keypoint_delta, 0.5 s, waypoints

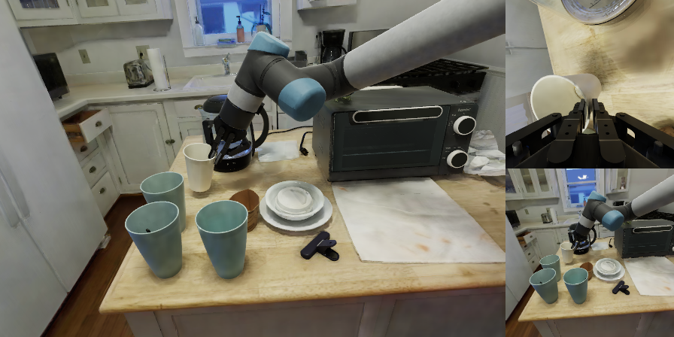R -112 287 606, -51 86 9, 84 51 -16, 9. Camera 409, -3 48 88, 100 6 0

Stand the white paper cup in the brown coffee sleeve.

R592385384532523489545517485
